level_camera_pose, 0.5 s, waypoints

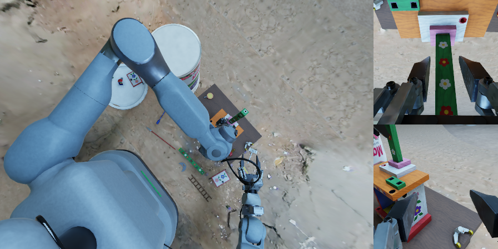R 287 887 -21, 10 24 96, 99 -1 -10, 62. L 192 837 127, 36 86 35, -69 -1 72, 33. Camera 1205, 0 99 14, 100 0 0
R572722245510524596599499490062 L548709282536586535431499572033

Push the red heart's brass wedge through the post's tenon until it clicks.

R566732240542530585589501455062 L544699278536586535431500573034
